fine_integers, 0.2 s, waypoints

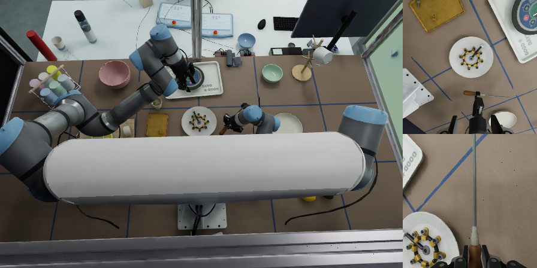R 416 -169 105, 21 28 -94, -61 -71 -35, 24. L 502 38 404, -22 -36 -91, 86 -51 -1, 52. Camera -165 23 1438, 37 -2 -93, -4 -100 1
41641,-16865,10523,-26221,9679,-1366,2410,50229,3753,40358,24985,14299,-5554,5217

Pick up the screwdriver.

43687,-11753,14011,-22459,12928,-540,2,50238,3752,40368,24978,14281,-5548,5225
